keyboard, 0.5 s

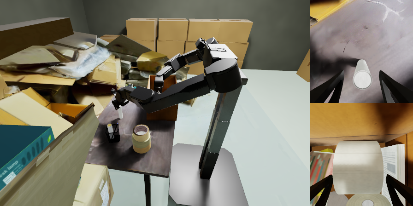R 25 698 998, -4 91 -41, -100 -1 7, 91. L -266 688 953, -30 91 27, 66 -1 75, 59. Camera 793, 0 56 83, 100 0 0

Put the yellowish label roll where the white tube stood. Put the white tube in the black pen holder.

R> a1 r1 x29 L> r1 j1 x30
